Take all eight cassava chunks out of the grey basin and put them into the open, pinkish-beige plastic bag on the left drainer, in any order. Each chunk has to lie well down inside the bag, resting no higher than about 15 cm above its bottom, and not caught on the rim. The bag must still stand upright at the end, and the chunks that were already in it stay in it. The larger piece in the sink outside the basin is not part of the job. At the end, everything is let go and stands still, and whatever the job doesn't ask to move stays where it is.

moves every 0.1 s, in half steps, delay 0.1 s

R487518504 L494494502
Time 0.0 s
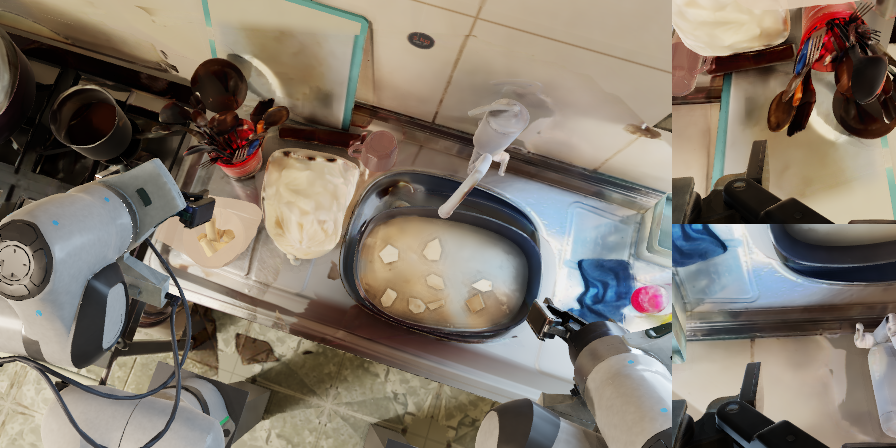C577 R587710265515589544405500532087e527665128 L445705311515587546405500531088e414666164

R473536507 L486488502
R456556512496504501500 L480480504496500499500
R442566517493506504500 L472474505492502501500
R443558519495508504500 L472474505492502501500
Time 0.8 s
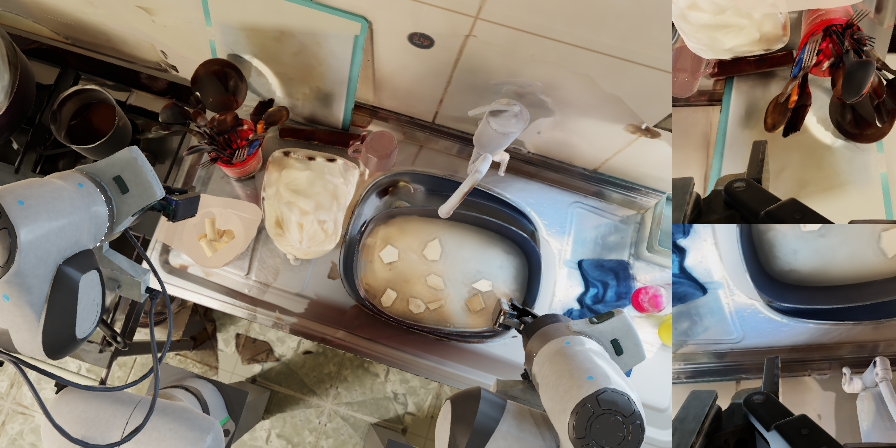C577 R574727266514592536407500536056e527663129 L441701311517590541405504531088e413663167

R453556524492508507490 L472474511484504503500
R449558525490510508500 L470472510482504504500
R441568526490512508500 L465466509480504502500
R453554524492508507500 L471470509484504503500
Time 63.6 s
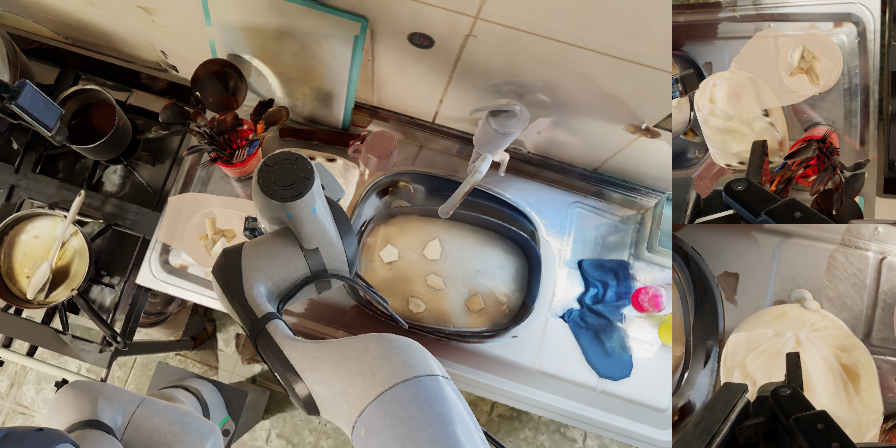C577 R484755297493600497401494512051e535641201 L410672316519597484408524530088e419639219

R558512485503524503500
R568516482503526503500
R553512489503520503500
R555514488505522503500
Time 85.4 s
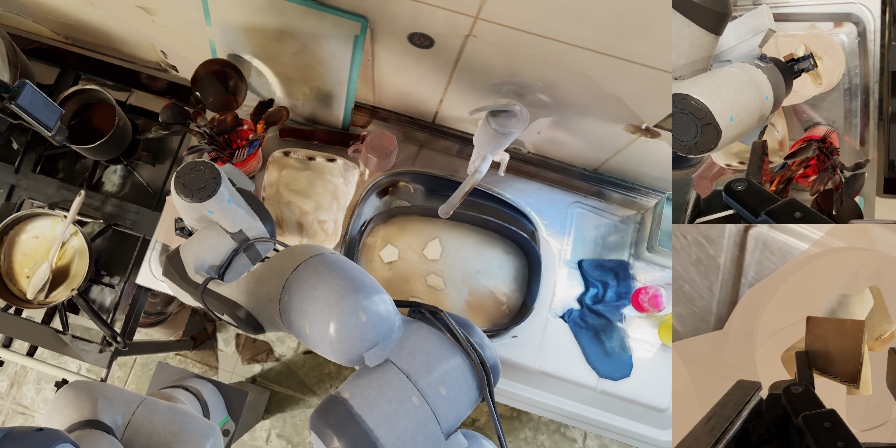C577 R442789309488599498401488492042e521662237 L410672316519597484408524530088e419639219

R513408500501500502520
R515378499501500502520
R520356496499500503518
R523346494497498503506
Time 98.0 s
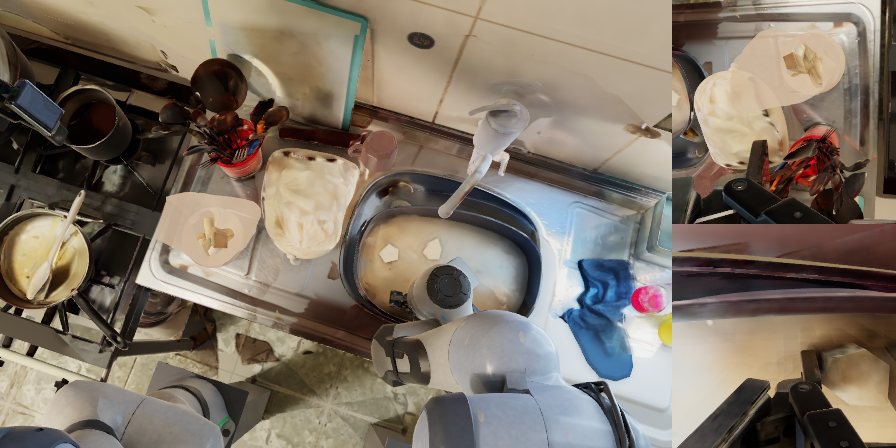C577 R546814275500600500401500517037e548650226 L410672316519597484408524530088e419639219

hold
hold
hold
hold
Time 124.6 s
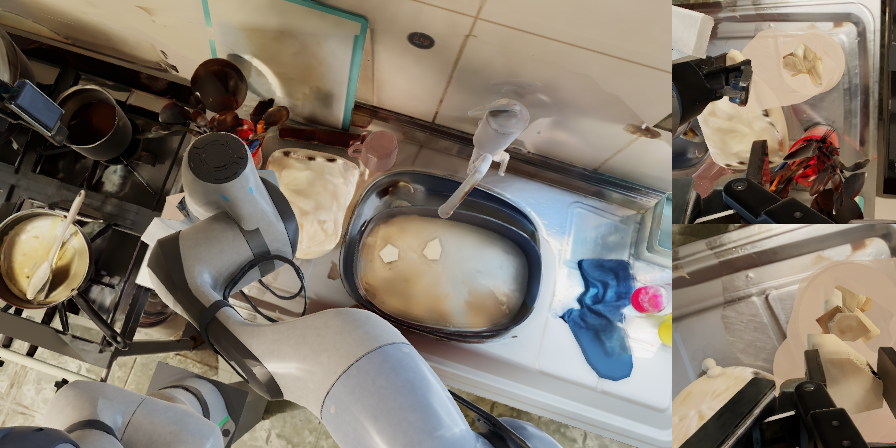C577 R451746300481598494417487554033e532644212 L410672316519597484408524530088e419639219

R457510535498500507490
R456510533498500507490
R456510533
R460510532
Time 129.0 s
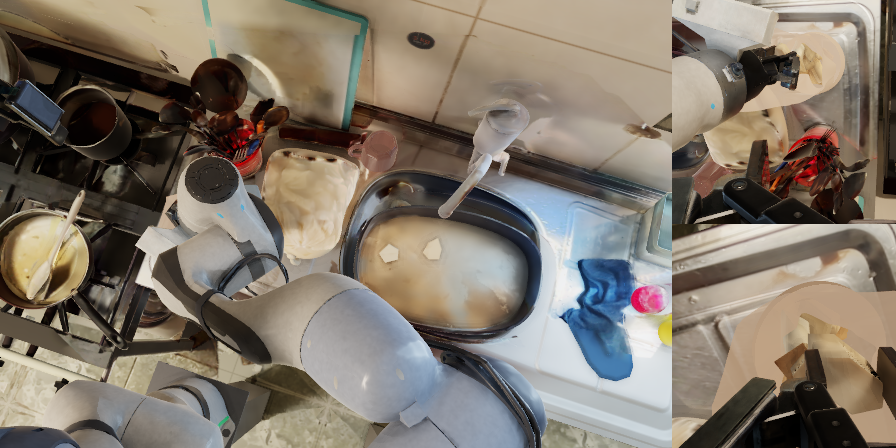C577 R440769302475597497418480554033e527652227 L410672316519597484408524530088e419639219

R474550504
R477542506
R479536507
R480530509
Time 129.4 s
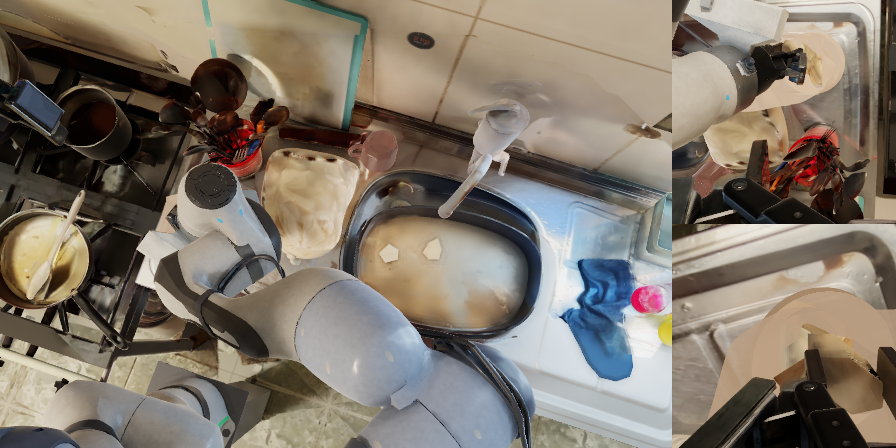C577 R438775302475597497418481554033e526654229 L410672316519597484408524530088e419639219

R479528507
R479530507
R479530507
R479528507
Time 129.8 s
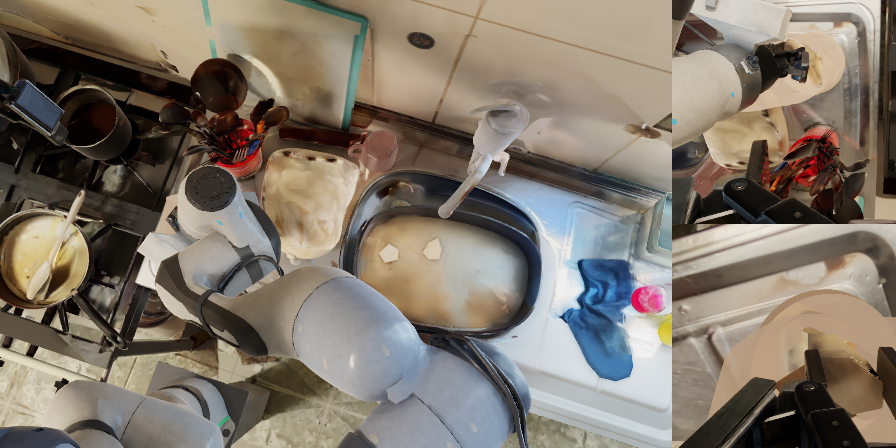C577 R438777302475597497418480554033e526655231 L410672316519597484408524530088e419639219

R482524508
R482520508498500501514
R482516508498500501510
R482516508498500501510
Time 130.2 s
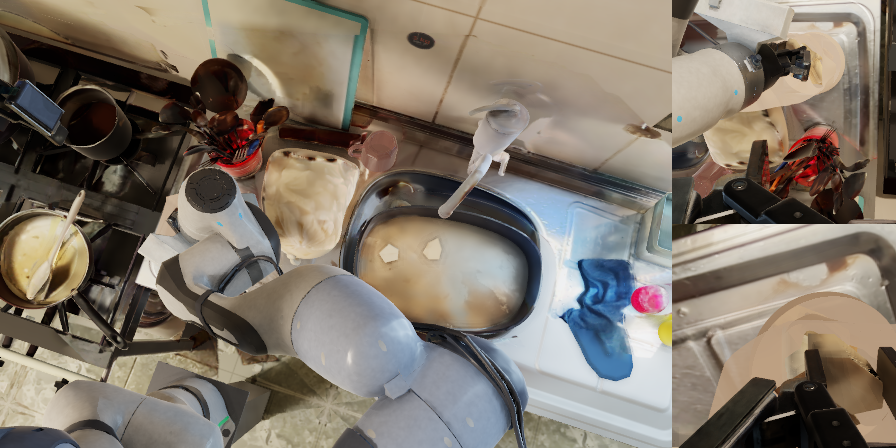C577 R438778302475597497418481554037e525656231 L410672316519597484408524530088e419639219

R482514510498500501505
R482514510
R486510509
R492506507
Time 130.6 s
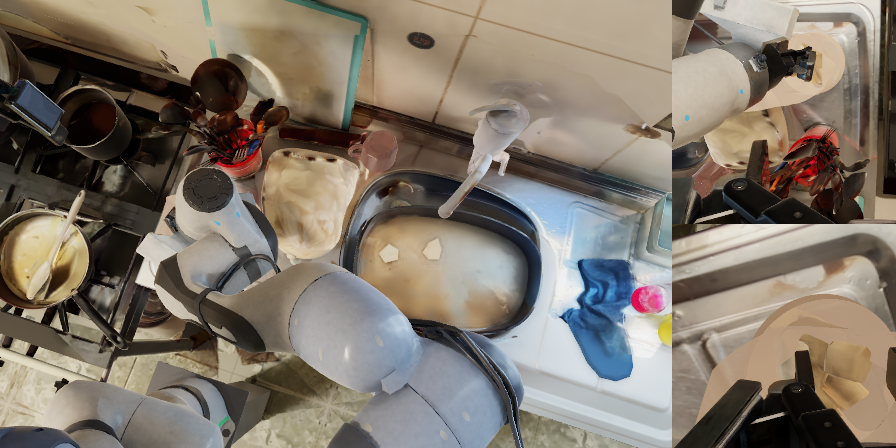C577 R436780302475597496418481554042e524657233 L410672316519597484408524530088e419639219

R497502503
hold
R503496497
R505494496
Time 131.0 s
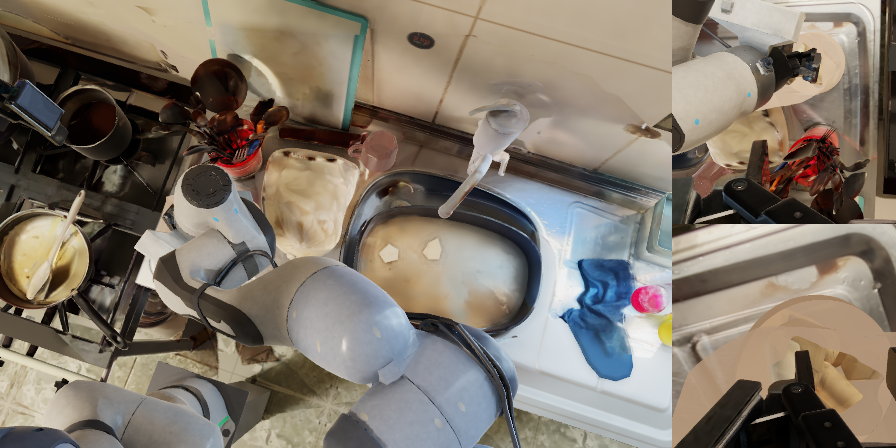C577 R435780303474596496418480554042e524658234 L410672316519597484408524530088e419639219

R505496496
R505496496
R505496496
R505496496
R505496496
R505496496
R505496496
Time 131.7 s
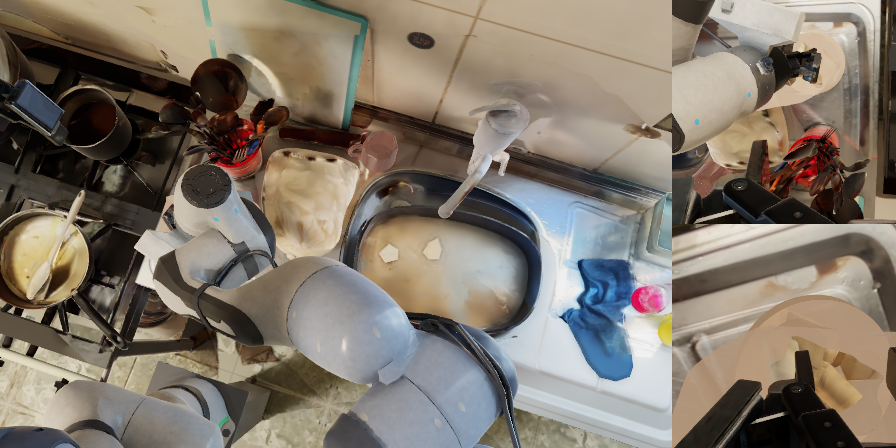C577 R435780303474596496418480554042e524658234 L410672316519597484408524530088e419639219

R505496496
R505496496
R503498497
R503500497
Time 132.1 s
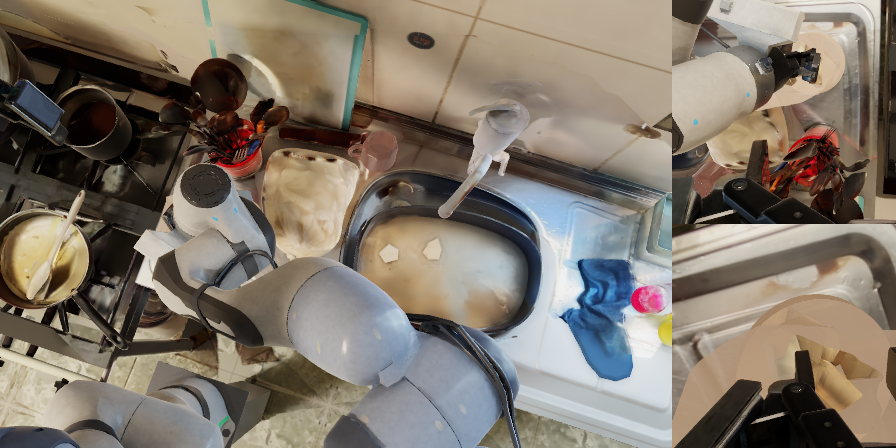C577 R435780303474597496418481554042e524658234 L410672316519597484408524530088e419639219

R503502497
R503504497
R501502497
hold
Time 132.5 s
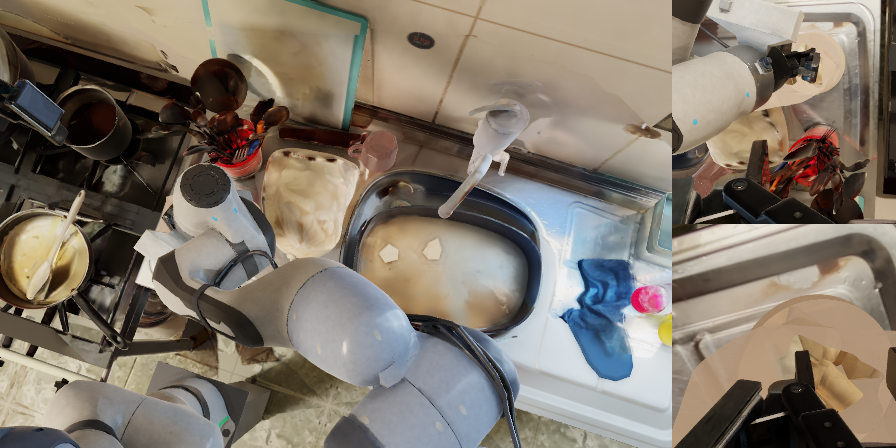C577 R435780303475597496418481554042e524658234 L410672316519597484408524530088e419639219

hold
hold
hold
hold
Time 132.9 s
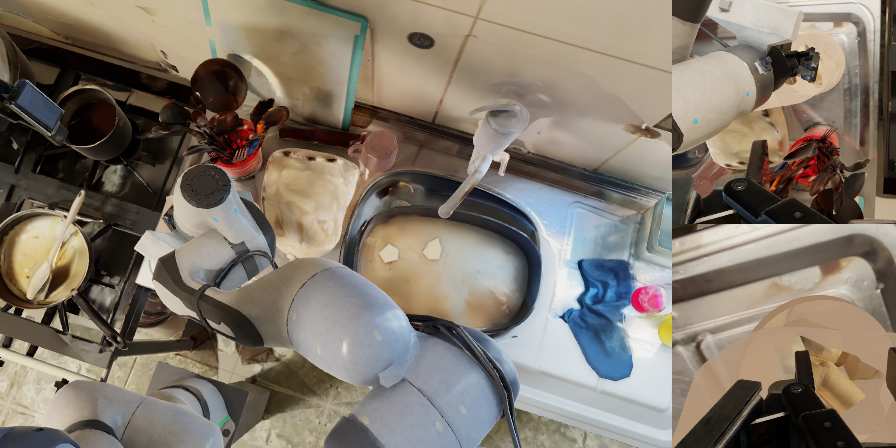C577 R435780303475597496418481554042e524657233 L410672316519597484408524530088e419639219

hold
R506474500
R513448502
R526410502
R533380498
R551366488
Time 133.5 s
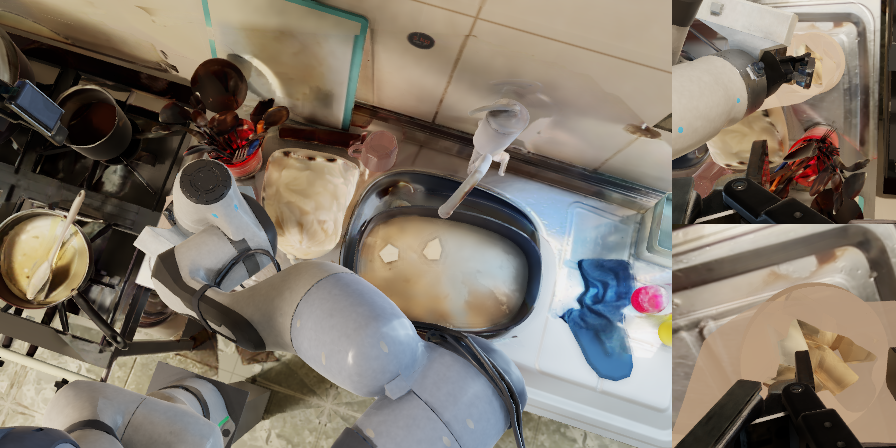C577 R438771305476597497419481555042e526654228 L410672316519597484408524530088e419639219

R567364480
R581402471
R589438465501496502500
R590468460
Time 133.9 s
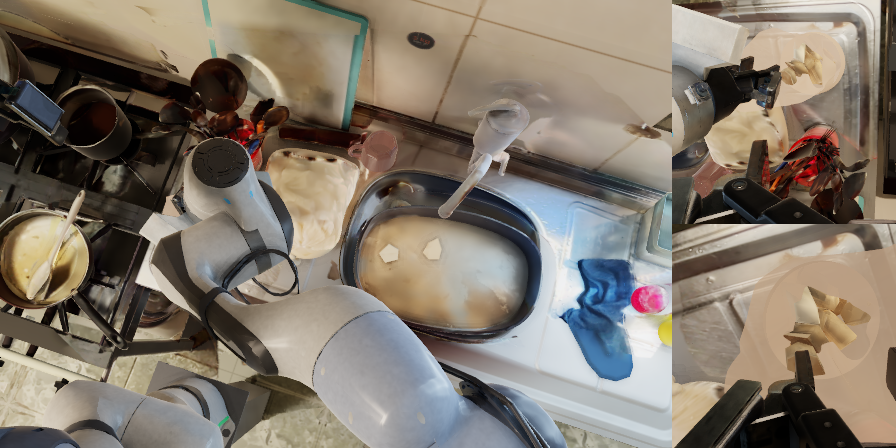C577 R450753303476597498419481556042e531646216 L410672316519597484408524530088e419639219

R562488465
R560498466501498502500
R563502469503500501500
R574504470504502501500
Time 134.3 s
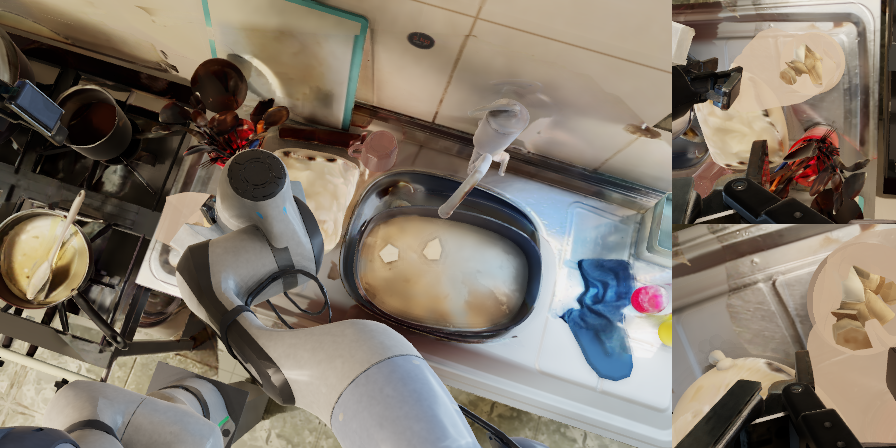C577 R461752298478597498419483557042e533642206 L410672316519597484408524530088e419639219

R560500478505502503500
R564504483509502501515
R567508487509502501515
R575516486511504501514
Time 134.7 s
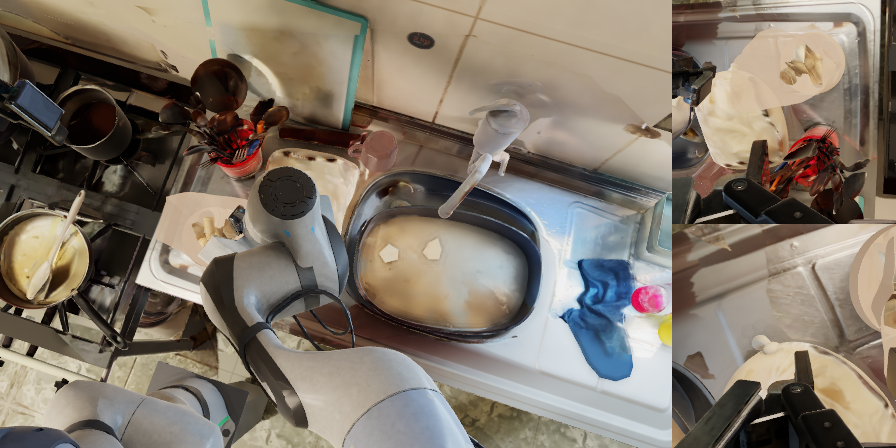C577 R473754295480598500421484559055e534640198 L410672316519597484408524530088e419639219

R558512490509502501500
R559518493509502501500
R560522497509502501500
R570530500509504501500
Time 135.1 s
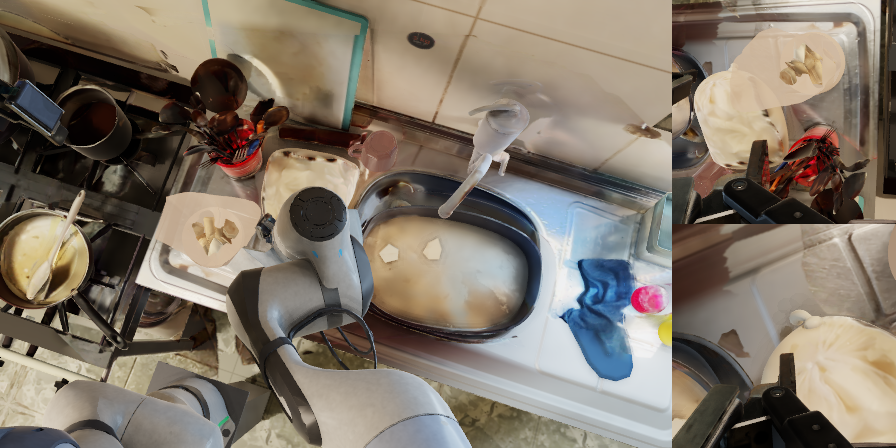C577 R484757293483598504422484561057e535639193 L410672316519597484408524530088e419639219

R554522504509502501500
R554528505509502501500
R556532509509502501500
R564540511510504499500
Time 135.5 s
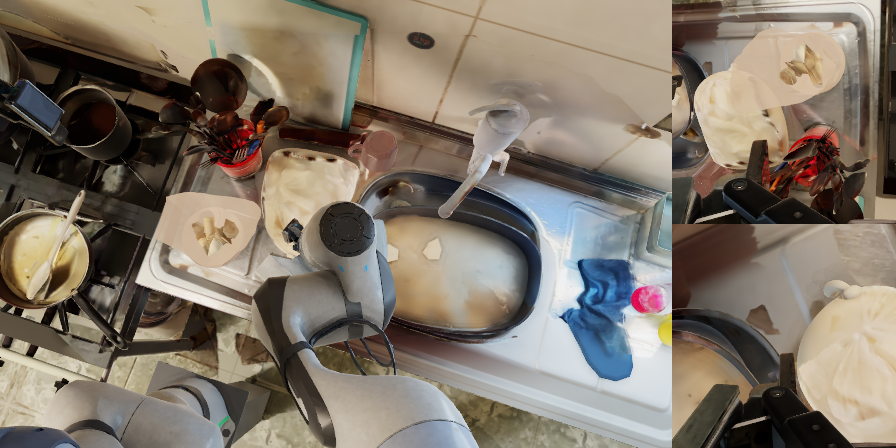C577 R494763293485599508425483563057e536639191 L410672316519597484408524530088e419639219

R550532511508502499500
R551536513508500499500
R554540516510500497500
R563548519510502497500
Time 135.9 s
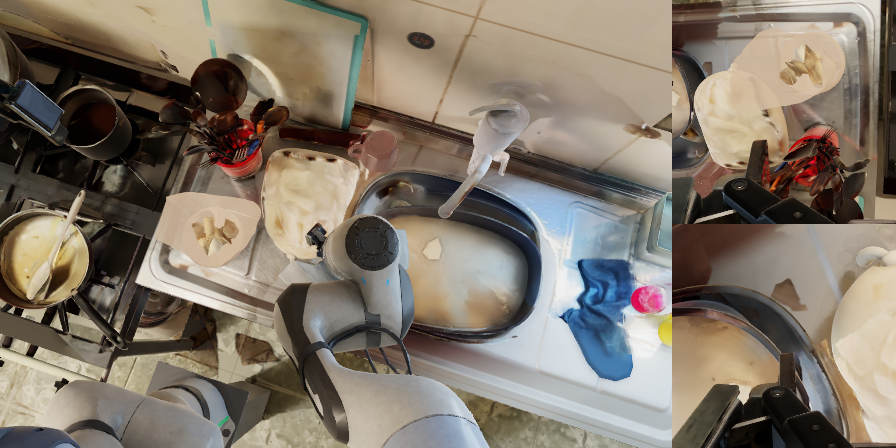C577 R504769293487598512427482566057e536639192 L410672316519597484408524530088e419639219

R550542519508500498500
R551548521505500496500
R554554524507500496500
R564562528507500496500
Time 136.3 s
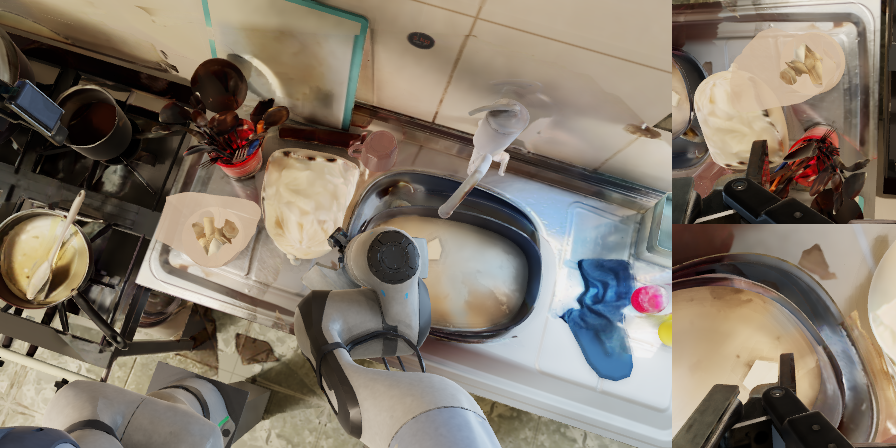C577 R513774294490598516429482568057e537639194 L410672316519597484408524530088e419639219

R548554524
R548560524506502498500
R549564528506502498500
R553568527507502496500
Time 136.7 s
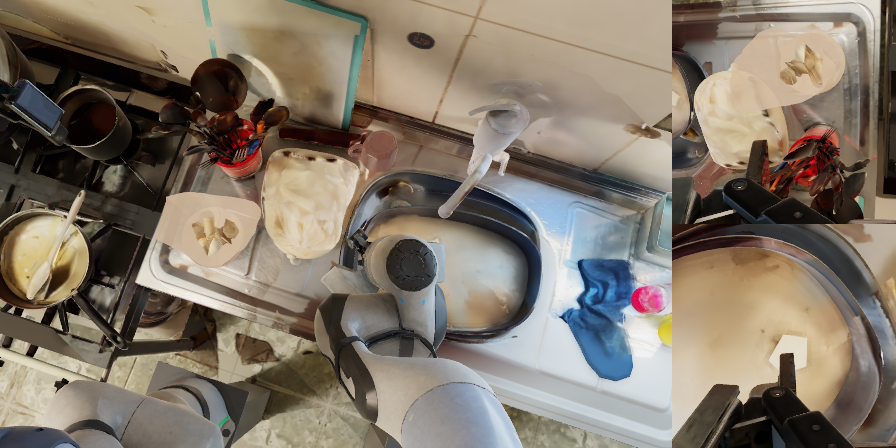C577 R523781295493598519430481569057e539640200 L410672316519597484408524530088e419639219

R542560524
R527560525503502501500
R514556525503502501500
R511554526
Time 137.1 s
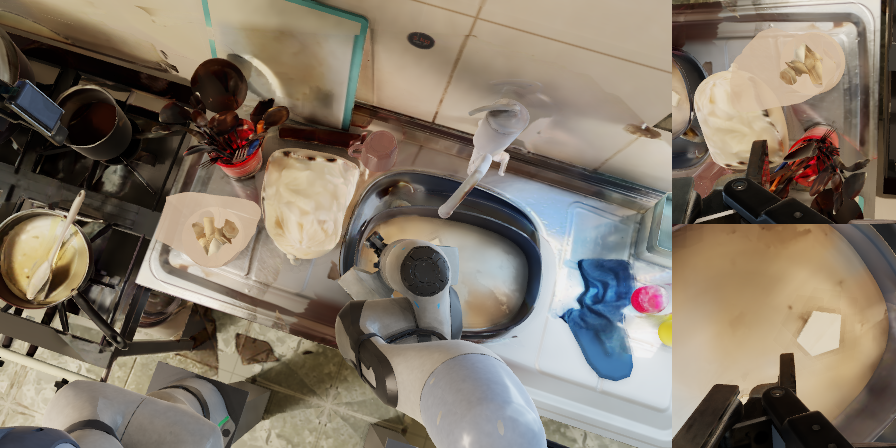C577 R530789296496598521431482570057e542642208 L410672316519597484408524530088e419639219

R506550525
R500544527
R495536529
R493532532
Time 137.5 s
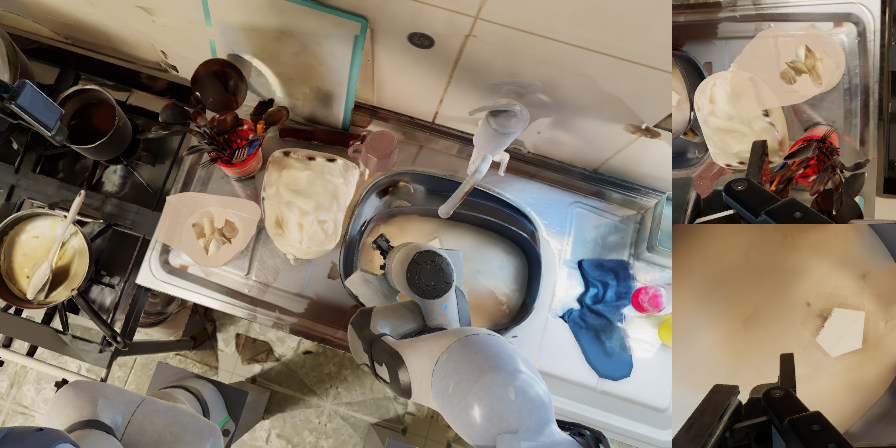C577 R532794296496598521431482570057e544644214 L410672316519597484408524530088e419639219

R493530532503500501500
R495530531
R497532528
R494528527
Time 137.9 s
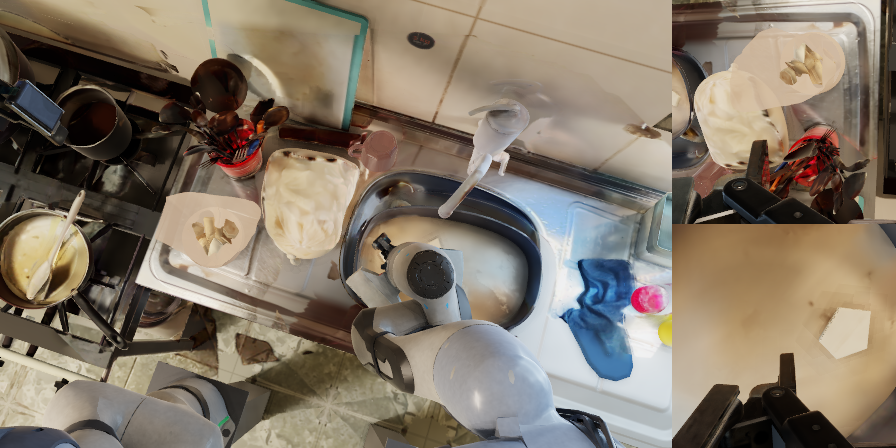C577 R533797297496598522432482571057e545645217 L410672316519597484408524530088e419639219

R494522527
R494518527
R492514526
R493514525
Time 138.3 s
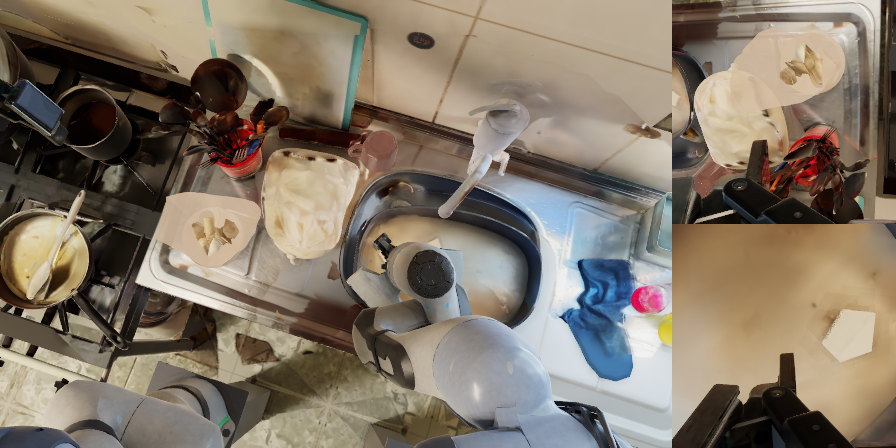C577 R533798297496598521432482571057e545646219 L410672316519597484408524530088e419639219

R493514525
R494514521
R494512515
R496508508
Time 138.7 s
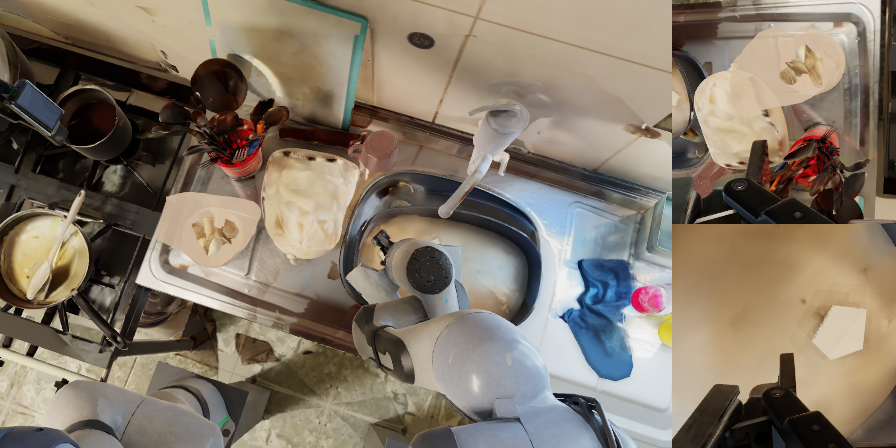C577 R532799300495597522431481570057e545647221 L410672316519597484408524530088e419639219

hold
hold
R501494497
R501494497
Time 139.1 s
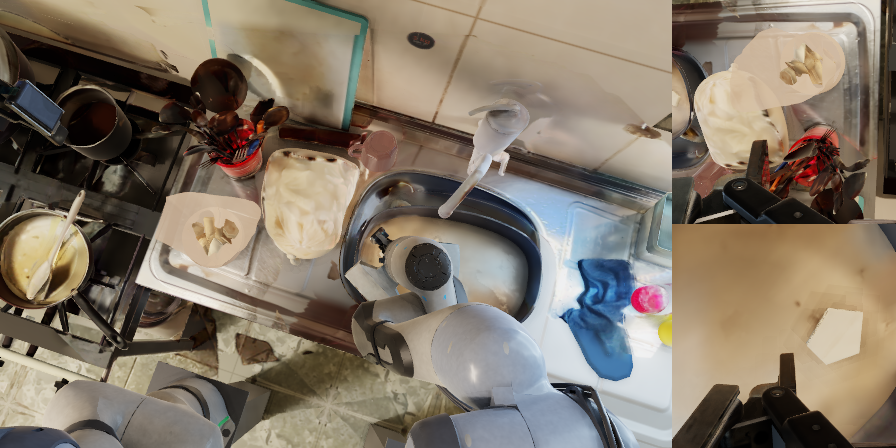C577 R532800301495597522431481570057e545648223 L410672316519597484408524530088e419639219

R501494497
R501494497
R501494497
R501494497
R501494497
R501494497
R501494497
R501496496
R502498493
R502500493
R501500491
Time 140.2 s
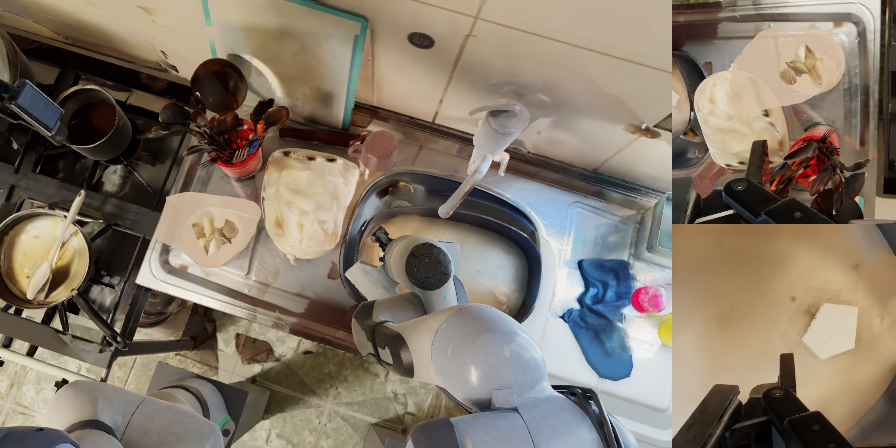C577 R532799301495597522431480570057e545648222 L410672316519597484408524530088e419639219

R502500493
R500500494
hold
hold
hold
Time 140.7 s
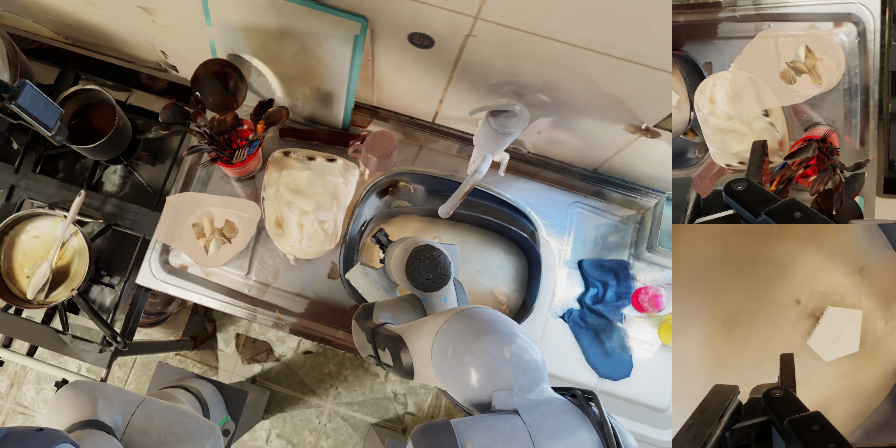C577 R532799300495597522431481570057e545647222 L410672316519597484408524530088e419639219

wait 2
R500522506500502500500
R501540510500506500500
R501554515500506500500
R497552516
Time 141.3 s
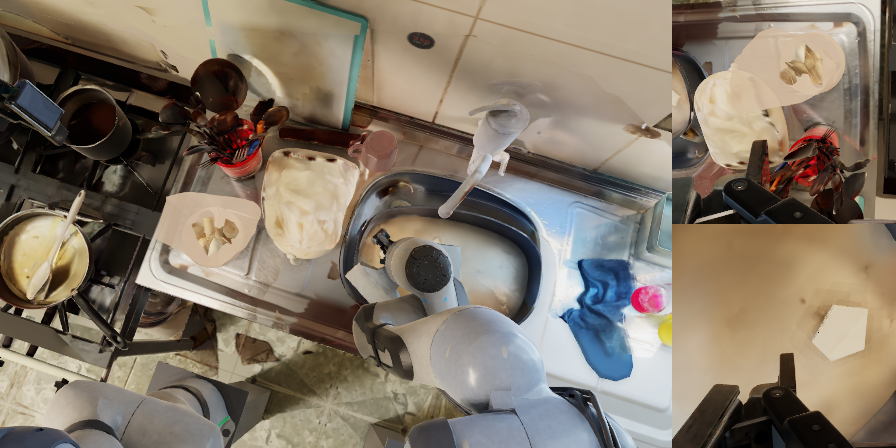C577 R533801299497598522433482572057e544648223 L410672316519597484408524530088e419639219

R494556521
R494554527
R495550531
R498548532
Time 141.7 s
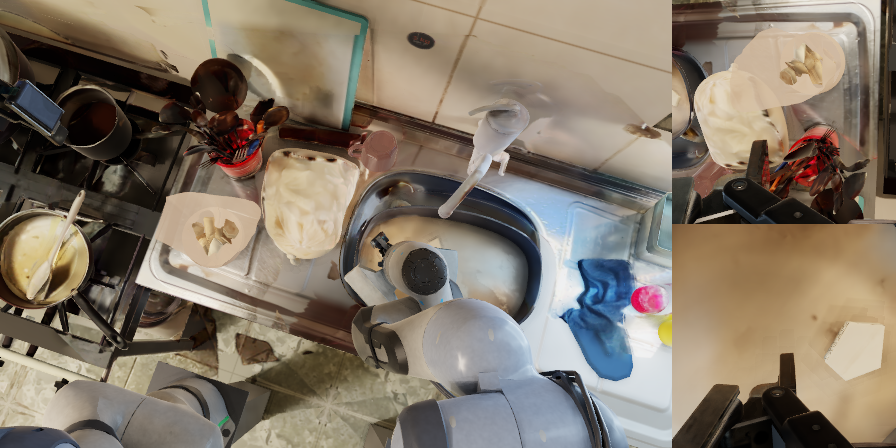C577 R532806299497598521433482572057e542650227 L410672316519597484408524530088e419639219

R497544530
R497542528
R497542528
R496542527
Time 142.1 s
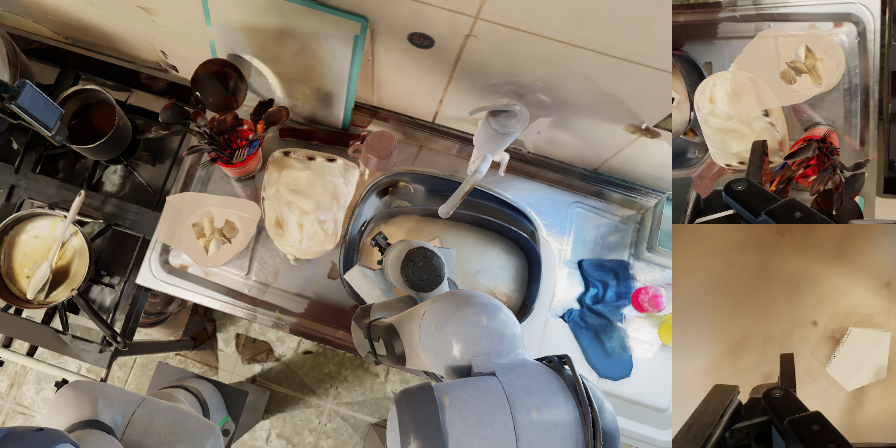C577 R532809300497598521433482572057e542653231 L410672316519597484408524530088e419639219

R498536526
R497530524
R499526523
R499522521
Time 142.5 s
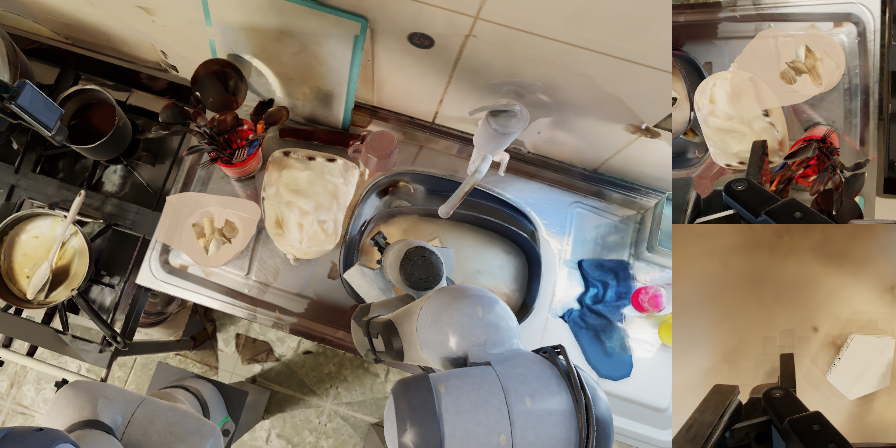C577 R532811301497598521433482572057e541654233 L410672316519597484408524530088e419639219

R499522521
R498522520
R499522517
R499518511
